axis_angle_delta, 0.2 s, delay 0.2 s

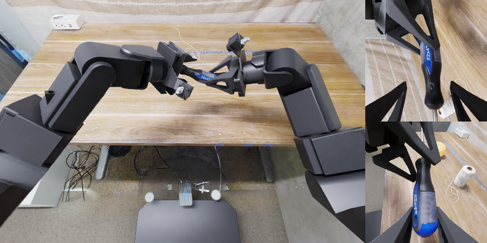R 551 -52 184, 26 85 -46, 96 -25 8, 32. L 557 13 208, 50 -71 -49, -35 36 -87, 63. Base. Camera 218 25 517, 50 0 -87, 0 -100 0

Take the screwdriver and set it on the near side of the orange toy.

right position: 0.0 0.0 0.0; rotation: -0.26 -0.79 0.55 0.1; gripper: 0.0
left position: 0.3 -0.2 -0.2; rotation: 0.68 0.73 0.08 0.3; gripper: 6.5
base: 0.0 0.0 0.0
